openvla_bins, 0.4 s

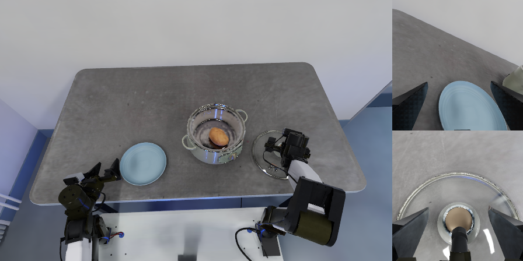R 370 65 897, 25 -18 95, 94 29 -19, 82. L -329 123 792, 16 -70 70, 88 -21 -41, 88. Camera 867, -1 -52 -85

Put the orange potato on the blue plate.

121 116 99 126 127 125 244 51 139 114 126 82 53 255
